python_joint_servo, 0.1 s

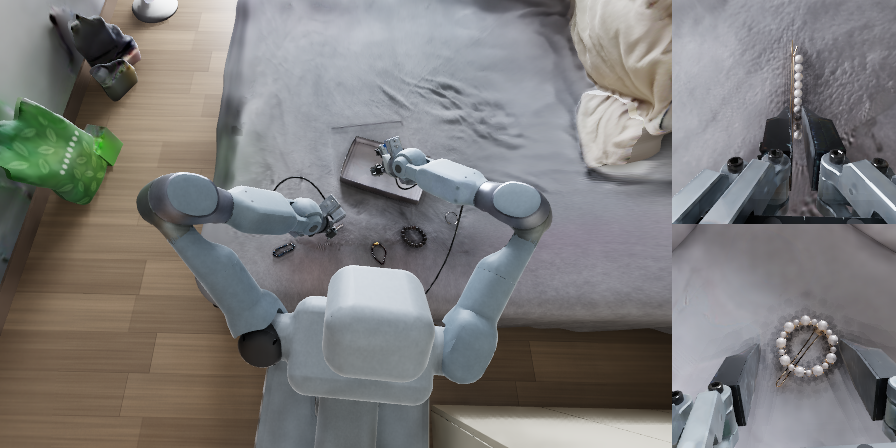R joints 46 67 -102 82 133 -27 18, 645 -52 12, 43 23 -88, 45 -89 -1, 54. L joints 106 60 -55 -127 -127 20 -12, 376 94 27, 22 -25 -94, -73 -68 0, 8. Camera -19 60 1149, 35 2 -94, 9 -100 1
right.servo_j([0.802, 1.176, -1.778, 1.437, 2.325, -0.474, 0.321])
right.gripper.move(0.054)
left.servo_j([1.847, 1.047, -0.958, -2.213, -2.216, 0.345, -0.214])
left.gripper.move(0.008)

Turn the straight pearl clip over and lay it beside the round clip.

right.servo_j([0.862, 1.181, -1.820, 1.453, 2.364, -0.467, 0.303])
left.servo_j([1.807, 1.037, -0.959, -2.215, -2.232, 0.384, -0.193])
left.gripper.move(0.003)
